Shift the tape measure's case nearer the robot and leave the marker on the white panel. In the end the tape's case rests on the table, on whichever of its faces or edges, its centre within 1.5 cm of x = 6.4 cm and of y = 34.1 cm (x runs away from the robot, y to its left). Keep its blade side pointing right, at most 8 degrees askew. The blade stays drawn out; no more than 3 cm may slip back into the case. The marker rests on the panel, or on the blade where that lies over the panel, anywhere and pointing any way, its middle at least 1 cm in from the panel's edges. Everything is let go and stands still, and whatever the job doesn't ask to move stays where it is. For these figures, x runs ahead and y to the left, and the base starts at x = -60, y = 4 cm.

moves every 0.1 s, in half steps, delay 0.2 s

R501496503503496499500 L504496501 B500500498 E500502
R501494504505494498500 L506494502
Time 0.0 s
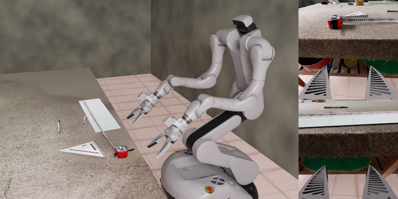C519 R468718746429566475468501595119e609658783 L506714632428564473467502594119e647657673 E500533

R501482509511486493491 L513488507499502502500
R502474513515478488491 L519482511499504502500
R498464525519472488488 L525478513499506502500
R496462528519472488493 L527476514501506503500
R496460530522472486488 L527476514501506503494
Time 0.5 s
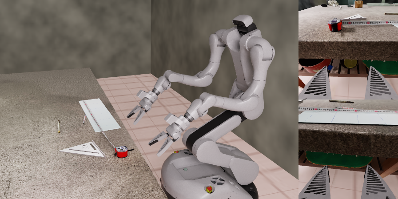C519 R471716748439574472454496589106e600656790 L508709633426562475469502595119e650658673 E500533

R496460530522472486492 L528476512499504502494
R493458533522472486488 L528476512499504504495
R492460535522472486493 L529476514499506504500
R489458538521472488488 L529476514
R483454547523474489493 L530476512499504502500
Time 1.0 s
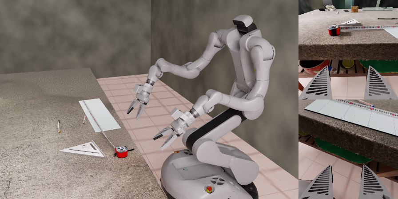C519 R473709751458586470431491571085e580646806 L514702637423560478474501596112e658658673 E500533

R480448544523476489488e409394553 L527474514501506503500
R480444540521476488493e417392537 L528476512501506503500
R470436538518474491488 L528474512499504502494
R472436531518474491493 L527476514499504504494
R476438527518474491488 L527476514501506504495
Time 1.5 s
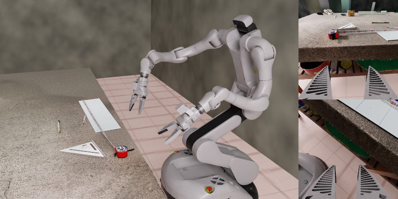C519 R476703758478595480413491549065e560625817 L520695640421558481477501597108e665658672 E500533

R476436521516472491493 L527474514501506503500
R479438518516472491488 L527472514499506502500
R483442513516472491493 L527474514499504502500
R488448511516472491490 L525478513499504502500
R490454511516474491494e473434463 L523478512499504502500
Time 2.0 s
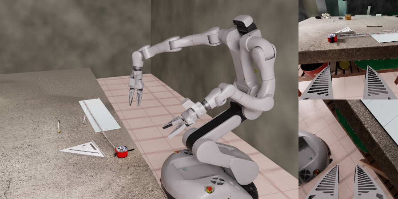C519 R476694766494600493403496525045e550607814 L526688643418555484482501598104e672657672 E500533

R490466505511482493494e478444471 L518486508
R483464494504488499500 L513492507499502502500
R492480493502494501500 L507498505
R499494497
R497498501
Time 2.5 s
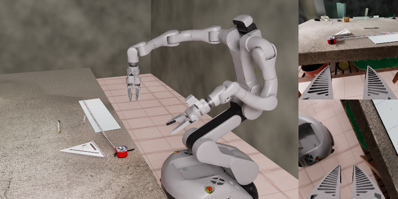C519 R475688767500600501401500511036e545597808 L529685645417554486484501599104e676657672 E500533

R497498503
R497498503
hold
hold
B505500502
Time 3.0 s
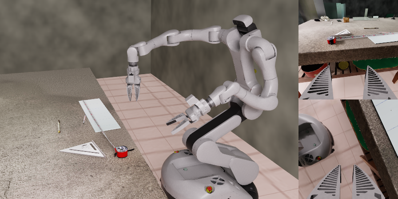C519 R474687767500600501401500511036e545596808 L529684645417554486484501599104e676657672 E500533

B510499504
B515499505
B519498505
B520498506
B521497506
B521497506
B521496506
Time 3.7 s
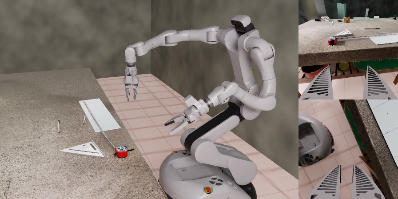C519 R470687764500600501400500509036e540596806 L526684643417554485483501598104e673657672 E500533

B521496506
B521496506
B521496506
B522497506
B522497506
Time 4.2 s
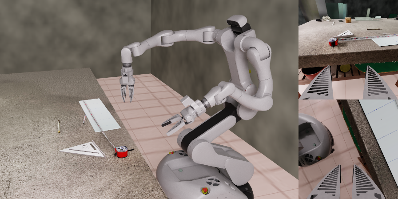C519 R463687761500600501400500508036e533596803 L522684640417554484481501598104e668657671 E500533

B522497506
B522497506
B521496507
B521496507
B521496506
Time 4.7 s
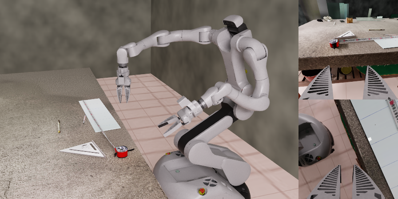C519 R457687757500600501400500506036e526596800 L517684637417554482480501598104e663657671 E500533

B521496506
B521496506
B521496506
B521497507
B521497506
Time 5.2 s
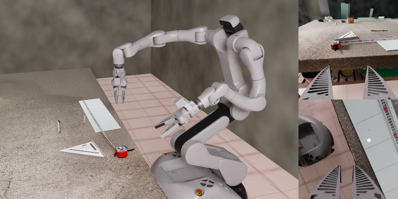C519 R451687753500600501400500505036e519596798 L513684634418554481478501598104e658657670 E500533

B522497506
B522497506
B522496506
B522496507
B521496506
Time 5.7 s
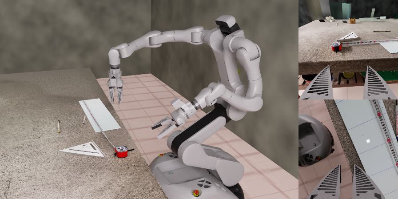C519 R444687749500600501400500503036e512596795 L508684631418554480477501597104e653657669 E500533

B521496506
B521496506
B521496506
B521496506
B521497507
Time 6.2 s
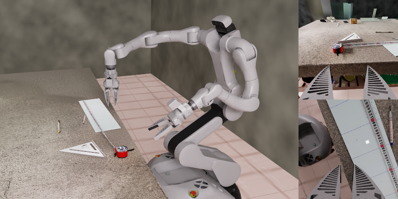C519 R438687745500600501400500502036e505596792 L504684628418554479475501597104e648657669 E500533

B521497507
B521497506
B521497506
B522497506
B522497506
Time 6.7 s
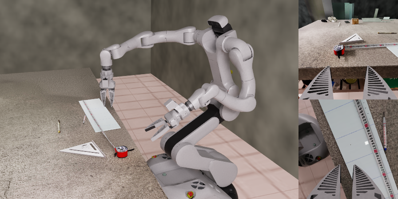C519 R432687741500600501400500500036e498596789 L500684625419554477474501596104e643657668 E500533

B522497506
B521497506
B521497506
B521497507
B521497507
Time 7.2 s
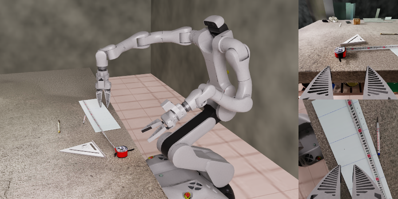C519 R426687737500600501400500498036e492596786 L496684622419554476472501596104e638657667 E500533

B521497506
B521497506
B521497506
B522497506
B522498506
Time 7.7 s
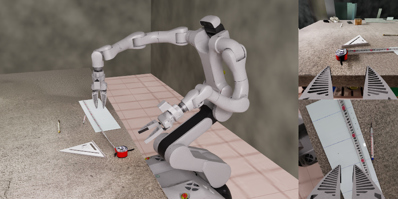C519 R420687733500600501400500497036e485596782 L491684619419554475471501596104e633657666 E500533

B522498506
B522498506
B521498507
B521499507
B521499506
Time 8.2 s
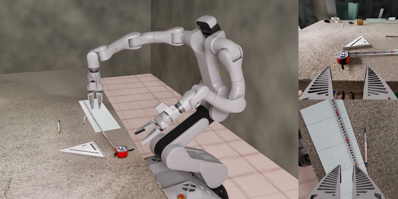C519 R414687728500600501400500495036e478596779 L487684616420554473469501595104e628657665 E500533

B521499506
B522499506
B522499506
B522499506
B522499506
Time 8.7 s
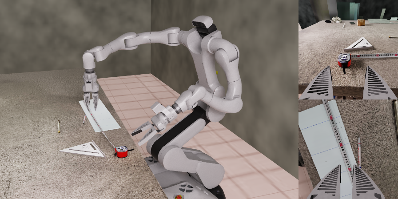C519 R408687724500600501400500494036e471596776 L483684612420554472468501595104e624657664 E500533

B522499506
B522499506
B522499507
B522499507
B517500505
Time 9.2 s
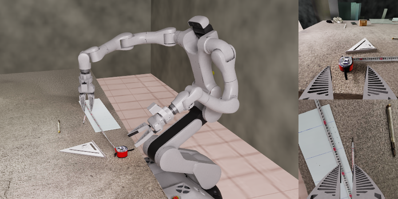C519 R402687719500600501400500492036e465596772 L479684609421554471466501594104e619657663 E500533

B512501502
B507501501
hold
hold
hold
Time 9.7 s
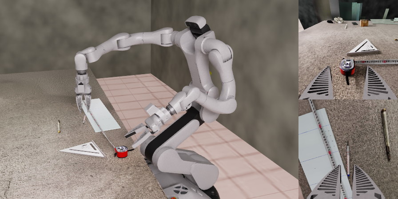C519 R399687717500600501400500491036e461597769 L476684607421554470465501594104e615657662 E500533

hold
R498504492 L491510495
R497510482 L483522490
R498526483499498497494 L471532486501500498494
R500536488499498497494e502502480 L467534485500500500494
R501530494498498499493e501494491 L474522485500500500493
R495514493499498502492 L479520488500500500492
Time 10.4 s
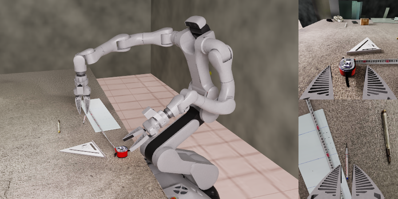C519 R399692715501600502400501491030e461598766 L472690605421554471466500594098e613657661 E500533

R497514494499500502493 L478518490500500500493
R502520497 L479518492
R505520499 L483514493
R504516498 L488510493
R503512495e499490495 L490508494
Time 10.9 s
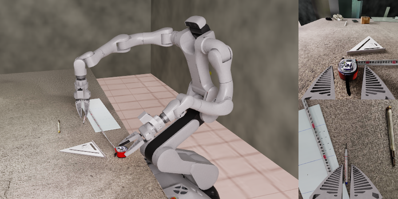C519 R398696714500600502400500490021e461598765 L468695603421554471466500594089e610657659 E500533

R503510495e499486495 L489506496
R495498493 L490506497
R497500494 L491506495
R501504498 L493506496
R501504498 L493504496
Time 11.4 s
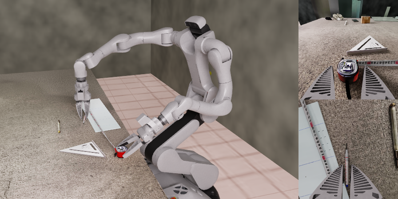C519 R398698714500600501400500490021e461597765 L466697602421554471466500594089e608657659 E500533

R504506498 L495504497
R504506498 L495502497
R503506499e498490496
R503504499499498497494e498488496 L498498499500498500494
R497494494498498499494 L498500499500498500494
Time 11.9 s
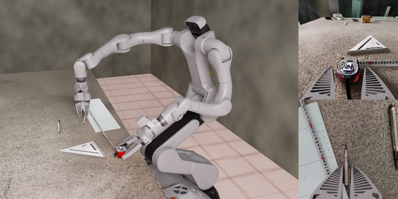C519 R398699715501600501400501490021e461597764 L465697602421554471466500594089e607657658 E500533

R502500497500500500490 L497500501500500500488
R500502500500500500492 L498500499500500500488
R501502503500500500494 L500500500500500500488
R501502503500500500495 L500502500500500500488
R502500501500500500495 L500500500500500500488
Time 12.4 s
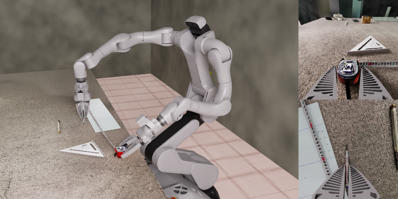C519 R398698714500600501401501489007e461596764 L465697602421554471465500594069e607658659 E500533

R501500503501500498495 L500500500500500500494
R501500503500500500504 L500500500500500500494
R501502498 L500500500500500500494
L500500500500500500504
hold
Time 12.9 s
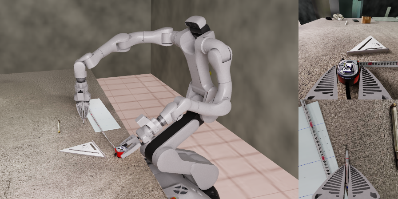C519 R398699714500600501401500489007e461595764 L465697602421554471465500594069e607658659 E500533

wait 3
R500492500 L502498504
R500484500 L505494507
R500474500500496500500 L517492515
R499468502500492500500 L528494519
R506468506500490500500 L536500518
R511472509500490500500 L536502514
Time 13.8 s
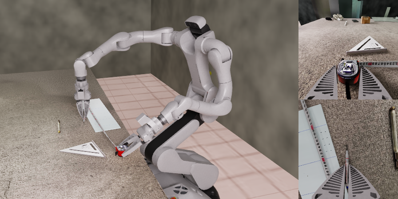C519 R399695713501600501401501487007e460593766 L467696604421554471466500594069e609658660 E500533

R508480510502492501500 L526502511
R508486510e495470520 L518500508
R511492509501496503500e497470521 L513498505
R505488503498494503500 L510498503
R505490503 L507498504
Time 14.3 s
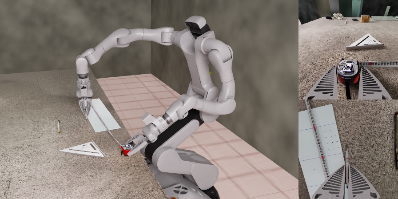C519 R403692715501600502402501481007e460588770 L473697606421554471465500594069e615657663 E500533

R506496506500496500500 L507498504
R504496505 L505498503
R505496503 L506500501
R507496504500498500500 L506502501
R504498505 L506502501
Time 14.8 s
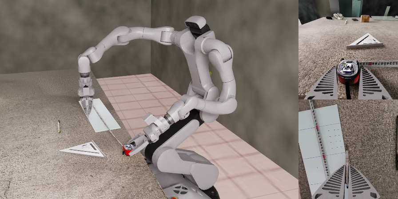C519 R405691716501600501403501478007e459586773 L475697607421554471465500594069e617657664 E500533

R498498503e500486504 L503502502
R496498502e499486502
R493492496
R496494495
R497498498
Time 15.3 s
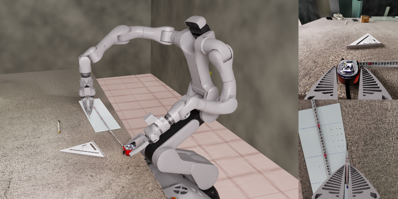C519 R405691717501600501403501478007e459584774 L475697607421554471465500594069e617657664 E500533

R497498498
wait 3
R508500502500496500500 L500500500500500500529
R517502507 L500500500500500500529
R527508513500494500500 L500500500500500500519
R531510518500492500500
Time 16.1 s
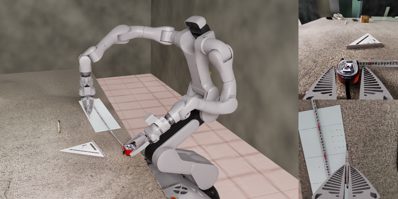C519 R407691716501600501403501475007e459584776 L475697607421554471465500594093e617657664 E500533

R525518517500492500500
R514524513502494501500
R507522508 L511488504
R506520506501496498500 L521478508
R504514505 L534466513
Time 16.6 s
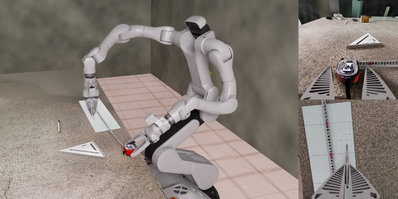C519 R411694718500600501404501470007e460583780 L476696607421554471465500594095e619656665 E500533

R503510506 L539464516
R501508505 L537466517
R501508505 L529474514
R501506505 L520482509
R501506505 L517484507
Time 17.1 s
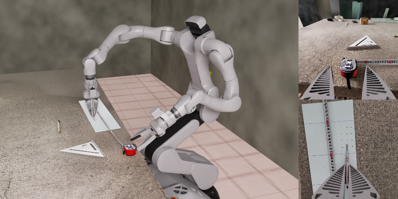C519 R411696718501600500405501469007e460584780 L484688610421554471465500594095e624655667 E500533

R501506505 L515486506
R501506505 L512488507
R500504504 L509490505
L507490504
L507490504
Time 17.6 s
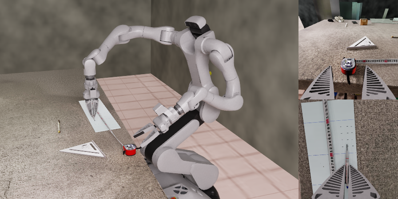C519 R412696719501600501405501469007e460585780 L487685611421554471465500594095e627654669 E500533

L507492504
L507492504
L507494504
L503496502
hold
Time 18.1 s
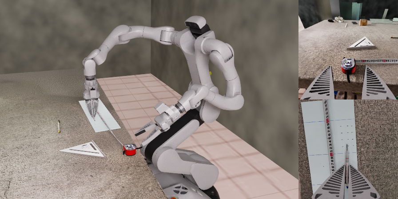C519 R412697719501600501405501469007e460585780 L489684612421554471465500594095e628654669 E500533

hold
hold
R500500500500498500522
R500500500500498500522
R501500498500500500515
hold
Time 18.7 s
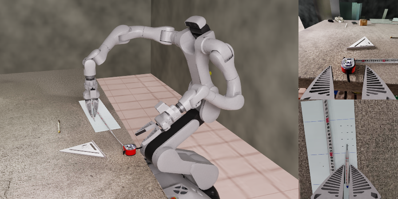C519 R411697719501600501405501468025e460585780 L489684612421554471465500594095e628654669 E500533

hold
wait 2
R501486498
R501472498
R500442500
R499418502
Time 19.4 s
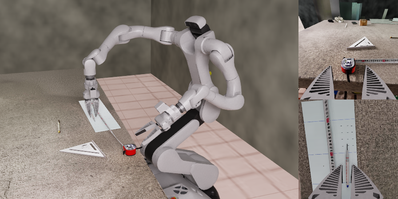C519 R412695719501600501405501468027e460583781 L489683612421554471465500594095e628654669 E500533

R494420499
R494434499
R495466501
R496486502
R498498503
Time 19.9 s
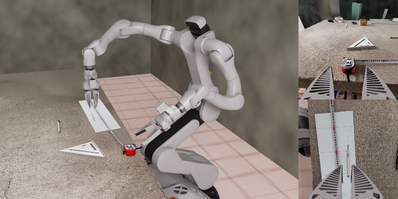C519 R412680718501600501405501468027e460576782 L489683612421554471465500594095e628654669 E500533

hold
hold
hold
hold
hold
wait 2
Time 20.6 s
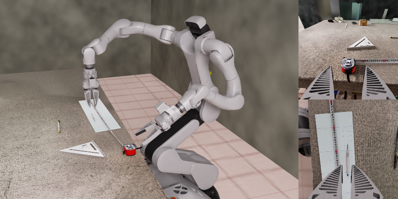C519 R411679719501600501405501469027e460576782 L489683612421554471465500594095e628654669 E500533

hold
hold
hold
hold
hold
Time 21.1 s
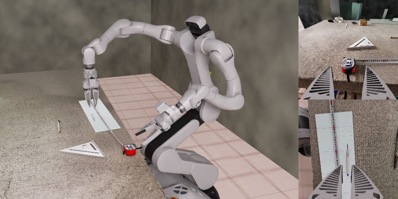C519 R411679719501600501405501468027e460576782 L489683612421554471465500594095e628654669 E500533

done
